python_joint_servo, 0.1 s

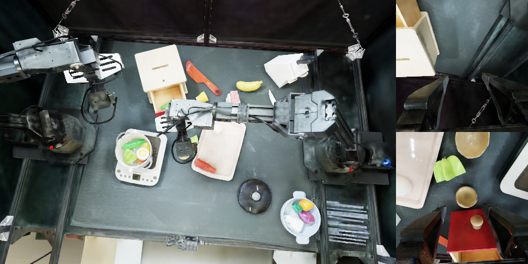R joints -4 39 -27 -5 77 -106, 60 62 59, 9 0 -100, -23 97 -2, 60. L joints 25 -27 35 19 80 91, 166 300 193, 30 9 -95, -35 94 -2, 59. Camera -185 -8 854, 27 2 -96, 7 -100 0
right.servo_j([-0.078, 0.673, -0.469, -0.088, 1.339, -1.846])
right.gripper.move(0.060)
left.servo_j([0.441, -0.463, 0.603, 0.328, 1.396, 1.590])
left.gripper.move(0.059)

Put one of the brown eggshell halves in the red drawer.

right.servo_j([-0.003, 0.651, -0.370, -0.278, 1.233, -1.725])
left.gripper.move(0.061)
